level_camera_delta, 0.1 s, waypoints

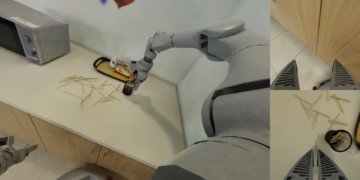R 168 498 623, 0 100 0, -1 0 100, 13. L -392 817 237, -23 85 48, 89 -1 45, 119. Base. Head -33 45. Camera 640, 21 62 76, 95 -32 0

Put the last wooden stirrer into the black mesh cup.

R500540510500500500501 L500500500500500500500 B500500500 E500498
